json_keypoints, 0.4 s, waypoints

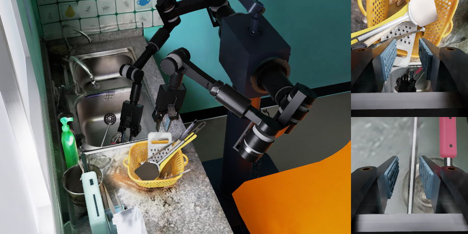R 563 -110 -131, 30 27 -92, 81 -58 9, 28. L 455 216 231, 20 -9 -98, 98 10 19, 30. Camera 767 1508 1439, -20 -73 -66, -96 27 0
{"right": {"points": [527.2, -142.4, -20.9, 543.5, -96.6, -133.1, 581.9, -124.2, -128.8]}, "left": {"points": [431.2, 226.5, 347.7, 478.9, 218.5, 235.2, 430.3, 213.7, 225.9]}}

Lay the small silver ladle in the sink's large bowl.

{"right": {"points": [522.6, -146.5, -6.1, 538.6, -100.4, -118.3, 577.5, -128.6, -114.0]}, "left": {"points": [431.2, 226.5, 347.7, 479.6, 218.5, 235.3, 429.6, 213.6, 225.7]}}
